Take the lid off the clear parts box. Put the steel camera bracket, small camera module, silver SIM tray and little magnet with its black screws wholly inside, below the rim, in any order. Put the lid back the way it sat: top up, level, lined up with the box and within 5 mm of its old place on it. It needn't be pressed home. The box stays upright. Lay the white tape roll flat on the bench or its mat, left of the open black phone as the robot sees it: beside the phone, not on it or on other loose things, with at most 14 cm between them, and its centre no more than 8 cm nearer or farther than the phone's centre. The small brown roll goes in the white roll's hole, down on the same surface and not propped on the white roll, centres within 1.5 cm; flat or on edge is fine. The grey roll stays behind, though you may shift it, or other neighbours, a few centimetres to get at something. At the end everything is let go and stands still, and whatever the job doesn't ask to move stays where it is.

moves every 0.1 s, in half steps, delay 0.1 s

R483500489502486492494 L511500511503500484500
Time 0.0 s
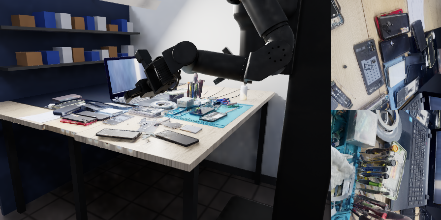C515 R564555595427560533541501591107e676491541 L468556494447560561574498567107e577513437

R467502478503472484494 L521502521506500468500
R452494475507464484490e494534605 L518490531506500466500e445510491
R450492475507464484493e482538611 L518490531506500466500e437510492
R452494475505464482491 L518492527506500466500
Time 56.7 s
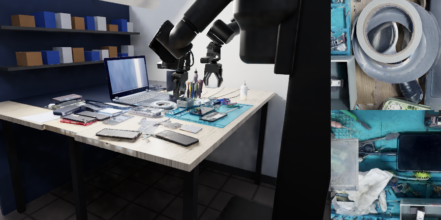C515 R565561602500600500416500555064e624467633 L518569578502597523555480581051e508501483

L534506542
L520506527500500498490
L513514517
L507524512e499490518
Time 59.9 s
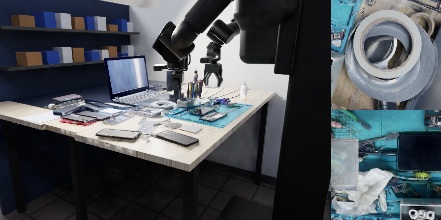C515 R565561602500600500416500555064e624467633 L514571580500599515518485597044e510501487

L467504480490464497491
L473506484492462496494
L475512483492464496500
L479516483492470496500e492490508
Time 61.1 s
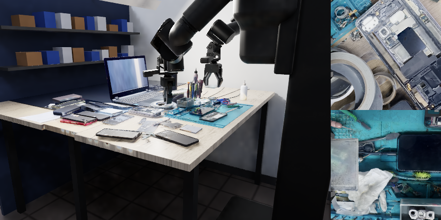C515 R565561602500600500416500555064e624467633 L500576571500600501466499594035e508498489

L496504498498492498500
Le492490506
Le492490504
L496498500
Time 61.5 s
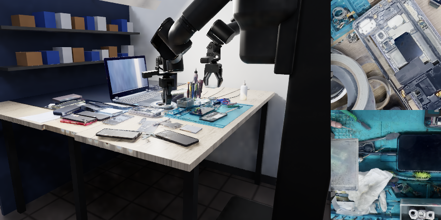C515 R565561602500600500416500555064e624467633 L499577571501600500462500593035e508498490

hold
hold
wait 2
L502520502
L504540506
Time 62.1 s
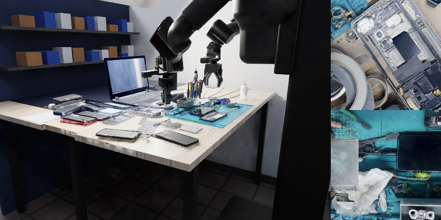C515 R565561602500600500416500555064e624467633 L499577571500600500462500593035e508497491

L506534502
L506518500
L502506500500500500473
L502504500500500500473e494492504
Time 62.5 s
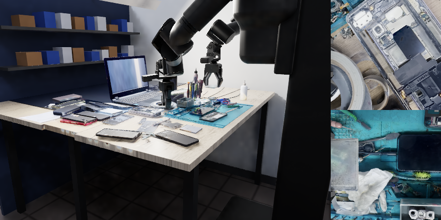C515 R565561602500600500416500555064e624467633 L499582572500600500462500593030e509498492

L502502500500500500483e494492504
L500500498498500500489
L500502498500500500489
L500502498500500500489
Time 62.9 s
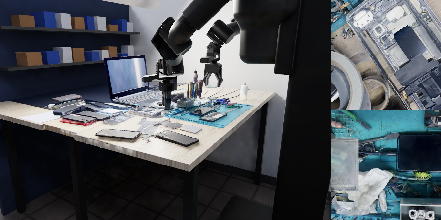C515 R565561602500600500416500555064e624467633 L499582572500600500462500593019e508497493

L496460496
L494416494
L488432503
L488474507
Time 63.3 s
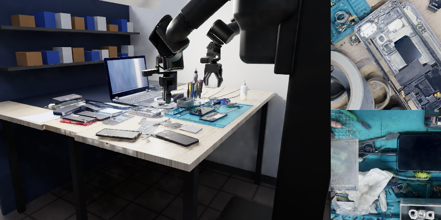C515 R565561602500600500416500555064e624467633 L499574571501600499462501593019e506496490

L496498500
hold
hold
L517498477
L533496452
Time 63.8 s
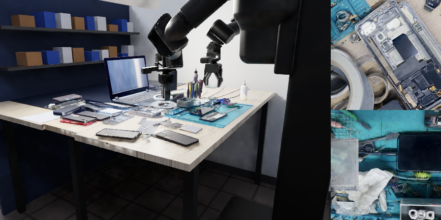C515 R565561602500600500416500555064e624467633 L499572570500600500462500592019e504495489

L546502437
L534504456
L534506456e484492471
L539504446e480488465
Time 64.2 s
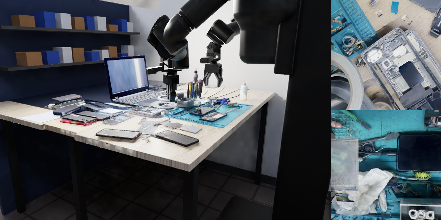C515 R565561602500600500416500555064e624467633 L506572561500600500462500592019e503497480

L540502438
L528500458
L532504456
L539504448
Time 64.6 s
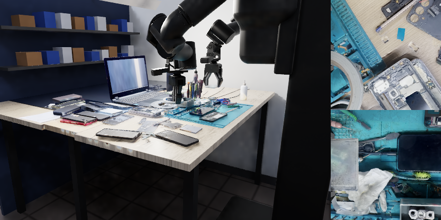C515 R565561602500600500416500555064e624467633 L512572551500600501462499592019e501496473

L548508435e492496464
L536506456e489488483
L528502458
L533500452
